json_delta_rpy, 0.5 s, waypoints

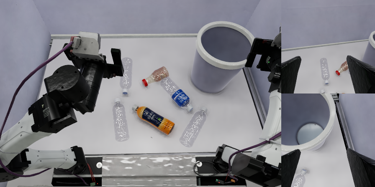R 305 -398 364, 88 -17 -44, -18 -98 4, 86. L 229 141 498, 98 -16 8, -16 -99 2, 85. Camera -169 41 945, 49 -1 -87, -1 -100 0

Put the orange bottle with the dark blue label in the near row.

{"right": {"position": {"x": -136.9, "y": 133.1, "z": -24.8}, "rotation": {"roll": -8.4, "pitch": -21.5, "yaw": 26.1}, "grip": 1.00}, "left": {"position": {"x": 0.5, "y": -0.5, "z": -4.6}, "rotation": {"roll": 1.9, "pitch": 0.5, "yaw": 0.1}, "grip": 1.00}}
